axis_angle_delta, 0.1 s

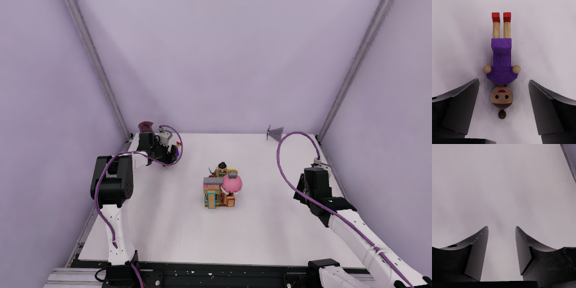R 282 -327 133, 72 -30 -63, -38 -93 0, 42. L 552 280 46, 74 -38 -56, -45 -89 1, 77. Camera -126 16 825, 70 2 -71, 2 -100 -1

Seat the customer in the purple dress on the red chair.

right position: 0.2 -0.5 0.1; rotation: -0.16 -0.63 -0.76 2.0
left position: 0.2 -0.2 0.5; rotation: -0.16 -0.95 -0.29 1.5; gripper: 7.7
